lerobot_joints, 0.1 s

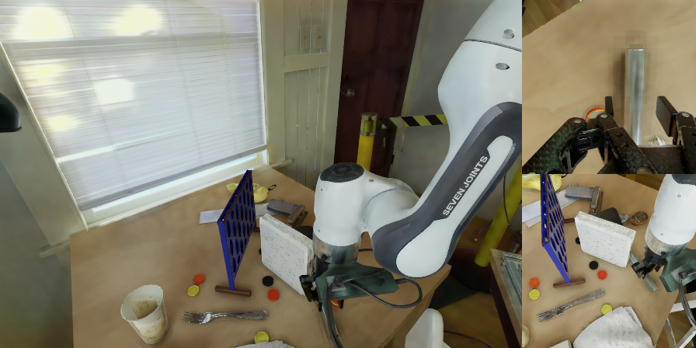R joints 8 21 6 -136 -6 156 77, 487 131 54, 0 1 -100, 84 54 0, 46. Camera 429 522 601, 42 -78 -47, -89 -45 -7
{"j1.pos": 7.7, "j2.pos": 21.0, "j3.pos": 6.1, "j4.pos": -136.0, "j5.pos": -6.4, "j6.pos": 156.4, "j7.pos": 77.2, "grip.pos": 52}

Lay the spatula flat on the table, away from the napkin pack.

{"j1.pos": 8.1, "j2.pos": 21.3, "j3.pos": 5.7, "j4.pos": -135.9, "j5.pos": -6.8, "j6.pos": 156.6, "j7.pos": 77.7, "grip.pos": 53}
